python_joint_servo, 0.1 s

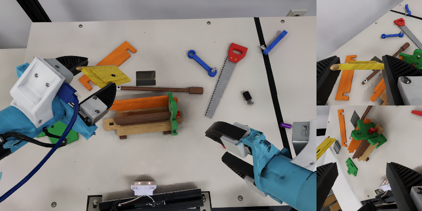R joints 13 37 -39 25 57 54, 170 -152 205, 52 49 -70, -50 -48 -72, 72. L joints -29 63 -42 -41 14 57, 309 82 230, 71 -54 -45, -67 -72 -18, 60. Camera 105 -31 619, 34 -1 -94, -3 -100 0
right.servo_j([0.218, 0.642, -0.672, 0.435, 0.993, 0.937])
right.gripper.move(0.072)
left.servo_j([-0.498, 1.107, -0.732, -0.711, 0.239, 0.990])
left.gripper.move(0.060)

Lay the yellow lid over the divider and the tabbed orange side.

right.servo_j([0.230, 0.648, -0.676, 0.412, 0.981, 0.959])
right.gripper.move(0.073)
left.servo_j([-0.391, 1.060, -0.742, -0.842, 0.467, 0.938])
left.gripper.move(0.018)
